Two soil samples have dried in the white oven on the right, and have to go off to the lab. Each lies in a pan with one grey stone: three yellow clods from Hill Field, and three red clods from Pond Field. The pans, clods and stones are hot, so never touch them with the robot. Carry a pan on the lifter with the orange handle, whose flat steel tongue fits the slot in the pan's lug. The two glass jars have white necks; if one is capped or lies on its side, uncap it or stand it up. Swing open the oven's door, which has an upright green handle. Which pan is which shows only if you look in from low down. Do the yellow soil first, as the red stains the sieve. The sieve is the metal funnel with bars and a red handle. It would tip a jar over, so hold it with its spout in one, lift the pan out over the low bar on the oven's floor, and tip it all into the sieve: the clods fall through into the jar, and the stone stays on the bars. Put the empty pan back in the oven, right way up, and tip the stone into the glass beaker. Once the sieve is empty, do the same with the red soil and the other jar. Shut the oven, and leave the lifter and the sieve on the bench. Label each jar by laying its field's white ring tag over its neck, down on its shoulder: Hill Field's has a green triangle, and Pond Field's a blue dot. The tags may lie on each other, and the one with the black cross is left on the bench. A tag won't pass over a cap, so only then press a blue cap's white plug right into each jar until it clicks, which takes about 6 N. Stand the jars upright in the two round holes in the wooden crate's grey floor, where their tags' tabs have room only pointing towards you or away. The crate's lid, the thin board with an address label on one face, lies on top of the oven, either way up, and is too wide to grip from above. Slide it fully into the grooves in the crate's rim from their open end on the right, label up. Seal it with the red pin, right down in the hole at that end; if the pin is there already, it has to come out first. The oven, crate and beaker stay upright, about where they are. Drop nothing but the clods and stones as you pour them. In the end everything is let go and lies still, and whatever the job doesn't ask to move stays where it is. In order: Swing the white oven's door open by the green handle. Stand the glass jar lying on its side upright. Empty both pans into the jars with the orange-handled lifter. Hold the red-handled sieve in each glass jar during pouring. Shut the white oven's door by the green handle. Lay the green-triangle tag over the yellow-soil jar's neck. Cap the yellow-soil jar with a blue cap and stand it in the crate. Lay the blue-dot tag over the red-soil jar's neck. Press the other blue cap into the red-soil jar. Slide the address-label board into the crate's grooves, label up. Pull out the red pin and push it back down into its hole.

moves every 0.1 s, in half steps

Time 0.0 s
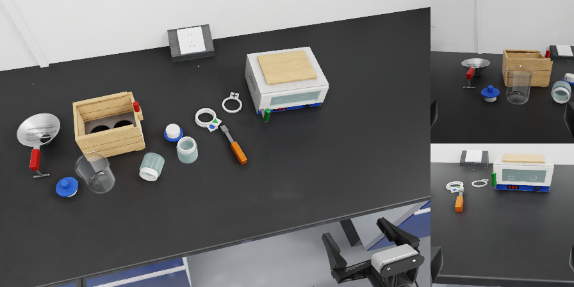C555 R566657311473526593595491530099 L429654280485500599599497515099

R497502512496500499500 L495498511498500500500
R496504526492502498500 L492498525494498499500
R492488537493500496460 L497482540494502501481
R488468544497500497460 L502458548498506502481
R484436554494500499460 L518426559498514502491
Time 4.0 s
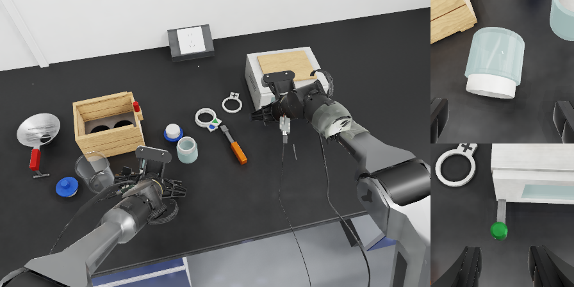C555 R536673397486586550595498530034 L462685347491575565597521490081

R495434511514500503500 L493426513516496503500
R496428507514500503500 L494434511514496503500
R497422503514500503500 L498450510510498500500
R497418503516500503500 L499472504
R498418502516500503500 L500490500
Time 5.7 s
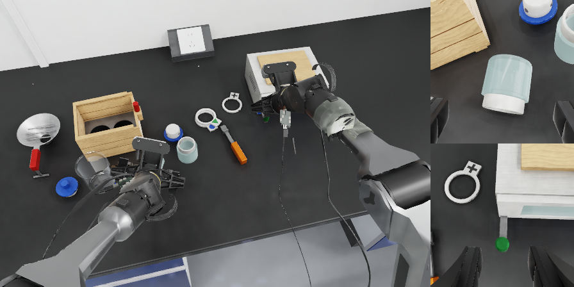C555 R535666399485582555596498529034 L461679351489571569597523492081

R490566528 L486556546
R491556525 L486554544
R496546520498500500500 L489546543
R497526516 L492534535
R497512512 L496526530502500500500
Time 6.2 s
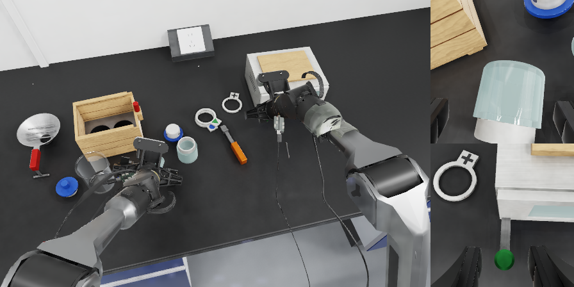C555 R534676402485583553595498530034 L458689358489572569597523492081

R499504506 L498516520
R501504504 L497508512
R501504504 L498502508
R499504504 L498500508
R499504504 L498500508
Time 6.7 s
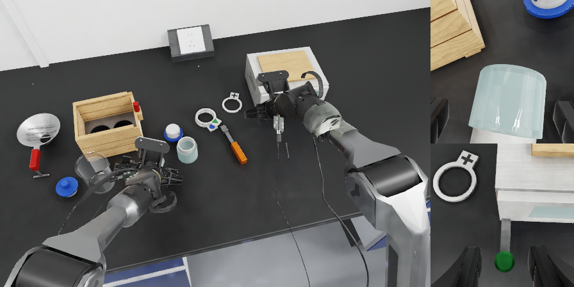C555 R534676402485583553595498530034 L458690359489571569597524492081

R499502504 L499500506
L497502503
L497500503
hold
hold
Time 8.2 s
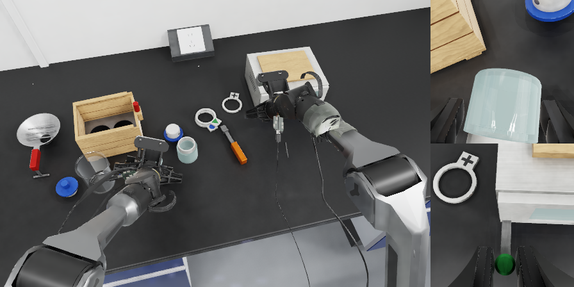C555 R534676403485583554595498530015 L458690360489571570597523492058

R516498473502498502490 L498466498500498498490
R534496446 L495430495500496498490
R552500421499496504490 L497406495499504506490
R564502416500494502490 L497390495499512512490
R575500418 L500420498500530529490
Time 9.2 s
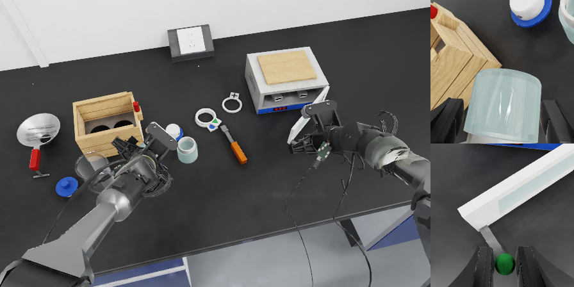C555 R557676378480583552592498538015 L456676360488572568575551459058

R599502460497492503490 L508482500497558553490
R599502467497490503490 L508482500497558553490
R598502481497490503490 L510484502497558551490
R600504491497490503490 L510484502497556551490
R598502501497488503490 L510484502497556551490
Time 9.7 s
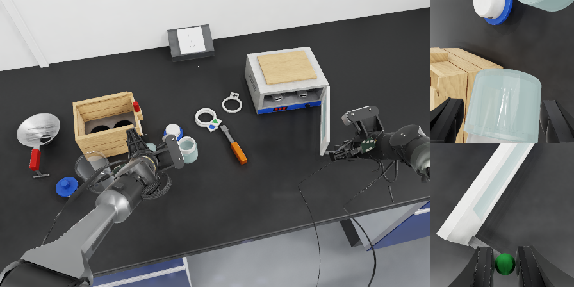C555 R582676373478583552591498542015 L455674362488573567526568431058

R594500510499484504490 L508484500499556551490
R594500519497482503490 L508482500499556551490
R595500525498482502490 L508482500499556551490
R587500533497484503490 L508482500497556553490
R578498538499484504490 L508484500497556553490
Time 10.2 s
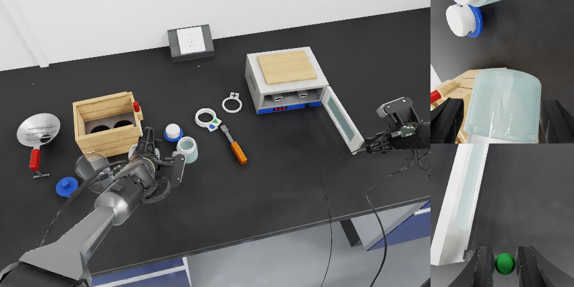C555 R603677379475583550588498548015 L456672363487572568474564428058

R558498533500486502490 L508484500497554553490
R539498529502488502490 L506486499497554553490
R519498514502490502490 L506486499497554553490
R507500506502492502490 L506486499497554553490
R500500500502492502490 L506486499497554553490
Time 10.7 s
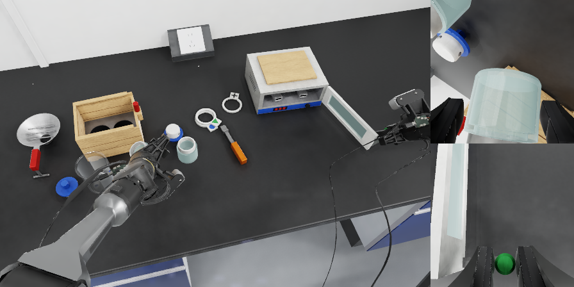C555 R610677384474583549586498550015 L457671364486571569429541443058

R498500498502492502490 L506486499499554553490
R497500497502492502490 L506486499499554553490
R497500497502494502490 L506486499497554553490
R497500497502494502490 L507500497496548548490
R497500497 L505516497496544544490
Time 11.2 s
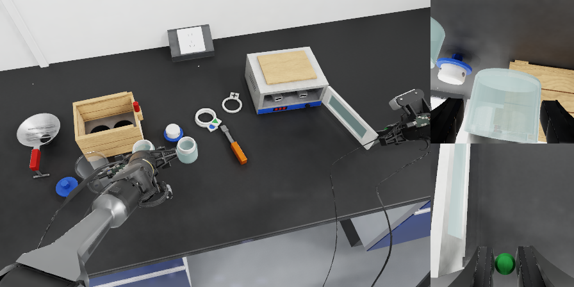C555 R610677384472583549585497553015 L460671365486570570404508473058

R497500497 L506528499498528526490
R497500497 L506536501499516512490
L506530501499508504490
L503520497
L501510496
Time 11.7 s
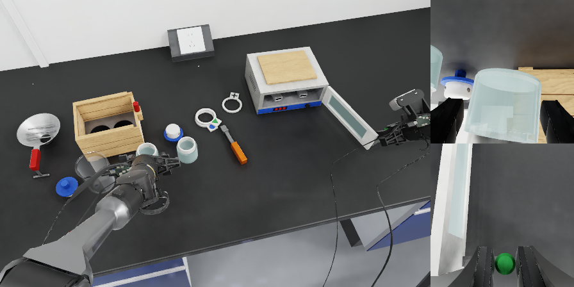C555 R609677384472583549584497554015 L461675366487568572401499483058

L499506496
L499506496
L499506496
L499504496
hold
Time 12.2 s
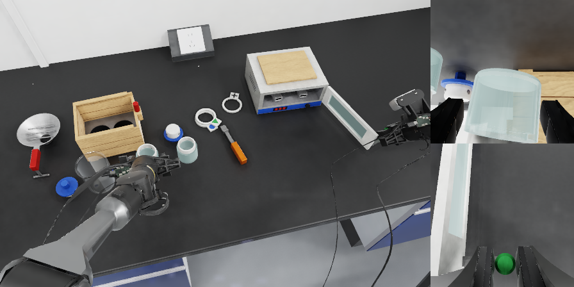C555 R609677384472583549584497554015 L461676365487569572401500483058

hold
hold
hold
R498500498498502502519 L501510496501492494490
R500500498498502502519 L503522495502484490490
R500500500500502502513 L505530495503480486490
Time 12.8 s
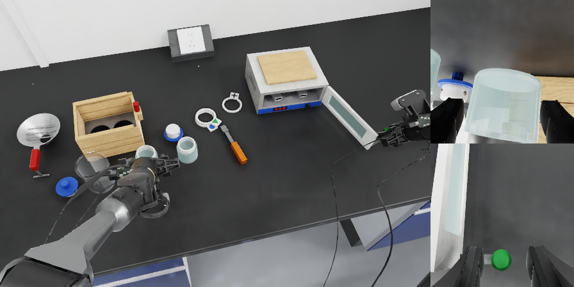C555 R610677384472583549585497553032 L460677365487568572402503479058

R496500501 L507536495501480484490
R493500503 L505536495501482486490
R493500503 L499532496500484490490
R498468489 L498528498501490496490
R505438477502500498500 L498524498
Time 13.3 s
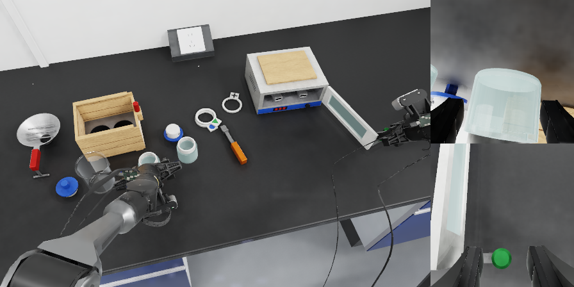C555 R610674383472582549585497553033 L461684364487570571406514469058

R480418469506506493505 L498514500
R456412466508514490505 L498508498
R417428469515520487500
R386444477523522487500
R374460485531522488500
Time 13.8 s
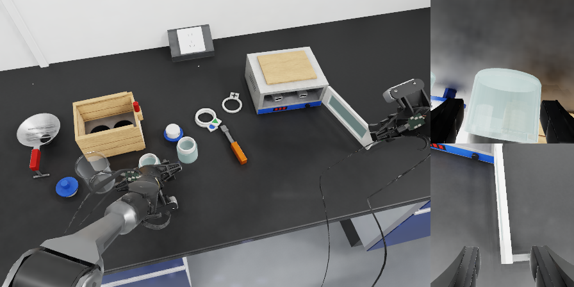C555 R595657376482579559588486545037 L461685364487569571406514469058

R374466489537520492500
R375478491539516498500
R377488493540512503500 L496502499
R378510496538506506500 L494502499
R377526500533502509500 L494502501
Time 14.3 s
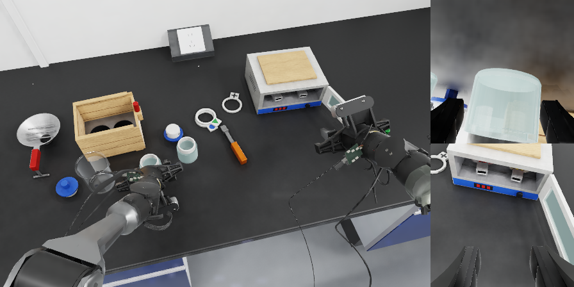C555 R564654370484563576591480536037 L461685364486569571406513469058

R381540501530498511500 L496502501
R381548501528498514500
R379562500525492516500
R377570500524486513500
R381572501521484515500
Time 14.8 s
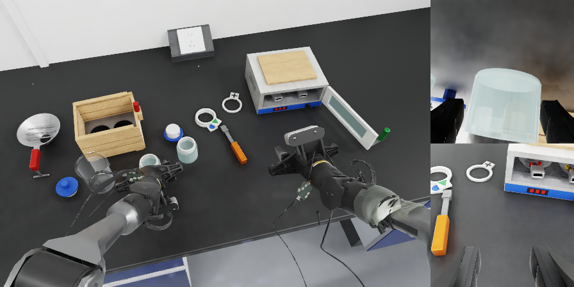C555 R540667366475554580592488537037 L461685364485569571406513468058

R383570501519484516500
R395558504519484516500
R405546504521484515500
R425532504520486513500
R441522506516488510500
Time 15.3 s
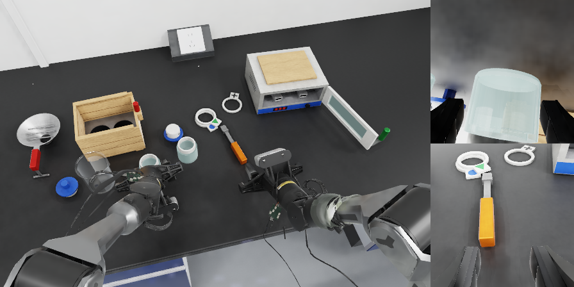C555 R525681364467550580591495541037 L461685364485569571406513468058

R459502509517490508500
R469486512517490506500
R475478513518490504500
R477476513518490504500
R479478514518492504500
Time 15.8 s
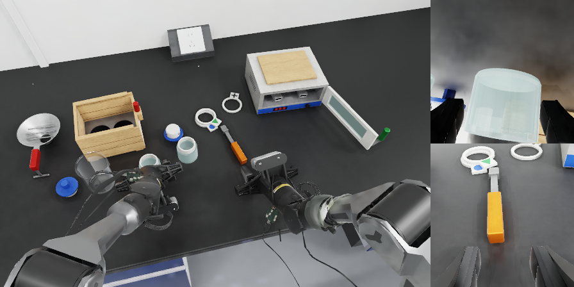C555 R522684364464550579590497543037 L461685364485569571406512468058

R479478512518492502500
R483480511516494503500
R488482508512496503500
R492486507508498502500
R497492503
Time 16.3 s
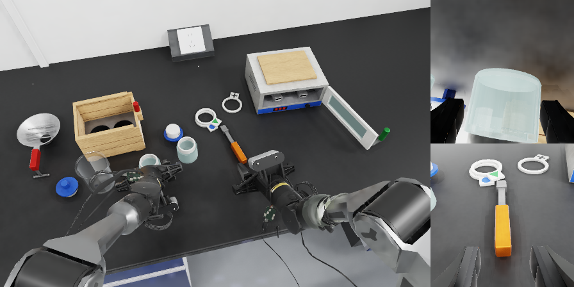C555 R520681365462544581589495545037 L461685364485569571406512468058

R500496502
hold
hold
hold
R496514520 L500500500500500500522
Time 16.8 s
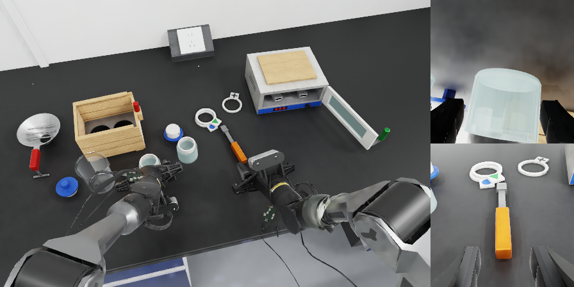C555 R519681365461544581589495545037 L461685364485569571406512468061

R489526539 L500500500500500500522
R483532548502500500500 L500498500500500500514
R485532550 L500492500
R487522542 L500492500
R486514534 L500492500
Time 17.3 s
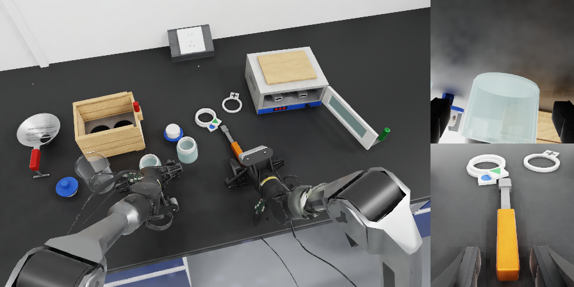C555 R515688373461544581589494546037 L461686364485570570406512468078

R493502521 L504464482502500498500
R502500511 L508436463503498497500
R507500506 L502414443502494492468
R507498504 L499410432500492490468
R507498504 L471416428502480474482
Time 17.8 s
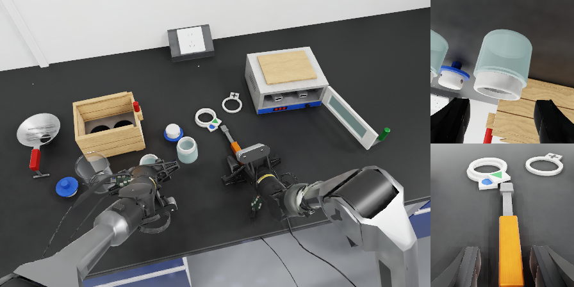C555 R514688375461543581589494546037 L460671356485568571408518464047

R507500504 L448424429501468459500
R506500501 L435432432505460450500
R504500501 L423440438505456448500
L428446443508458446500
L432450448512458445500
